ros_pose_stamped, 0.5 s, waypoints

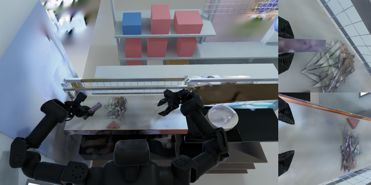R 462 -172 88, 1 64 -77, 100 -1 0, 60. L 467 311 72, 39 -37 -84, -69 -72 -1, 28. Camera -103 -50 1154, 56 1 -83, 0 -100 -2
right_pose: {position: {x: 0.4624, y: -0.1724, z: 0.0883}, orientation: {x: -0.667, y: -0.661, z: -0.243, w: 0.241}}
right_gripper: {position: 0.0601}
left_pose: {position: {x: 0.4675, y: 0.3109, z: 0.0721}, orientation: {x: 0.890, y: -0.360, z: 0.262, w: 0.101}}
left_gripper: {position: 0.0277}

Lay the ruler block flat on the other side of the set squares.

right_pose: {position: {x: 0.4623, y: -0.1726, z: 0.0882}, orientation: {x: -0.668, y: -0.662, z: -0.242, w: 0.241}}
right_gripper: {position: 0.0602}
left_pose: {position: {x: 0.4661, y: 0.3694, z: 0.0437}, orientation: {x: 0.907, y: -0.318, z: 0.261, w: 0.088}}
left_gripper: {position: 0.0116}
